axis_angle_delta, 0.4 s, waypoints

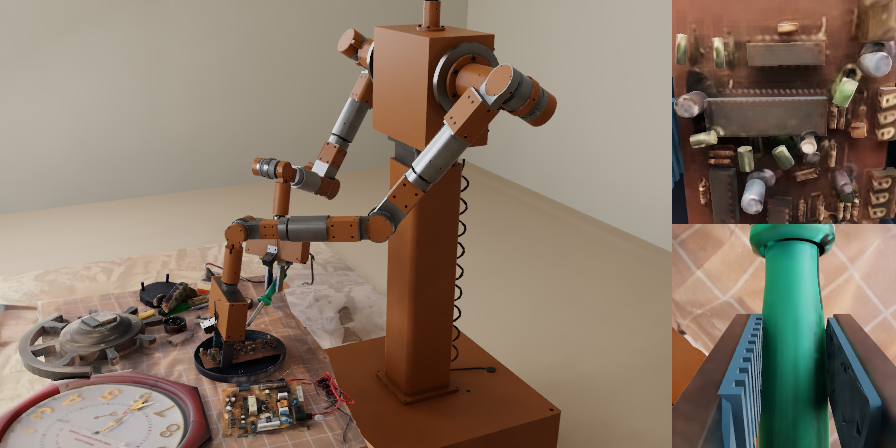R 395 -46 103, 17 15 -97, 65 -76 0, 20. L 573 101 27, 15 0 -99, -4 -100 0, 71. Base. Camera 967 1623 908, -38 -86 -34, -91 41 0

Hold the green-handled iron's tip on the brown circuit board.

right position: 1.0 1.6 1.6; rotation: -0.42 0.38 0.82 15.5; gripper: 0.0
left position: 0.0 0.0 0.0; gripper: 5.8
base: 0.0 0.0 0.0
